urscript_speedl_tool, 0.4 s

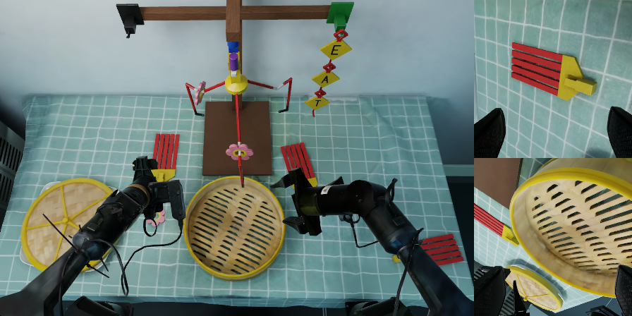R 93 764 239, -58 79 21, 31 45 -84, 77. L -210 804 309, 5 80 60, 7 59 -80, 73. Camera 949, -1 91 41, 100 1 0

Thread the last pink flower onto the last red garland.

speedl(in_tool([0.000, 0.000, 0.000, 0.00, 0.00, 0.00]), a=5) # right
rq_move(56) # right
speedl(in_tool([-0.044, 0.088, 0.035, -0.58, -0.36, -1.11]), a=5) # left
rq_move(67) # left
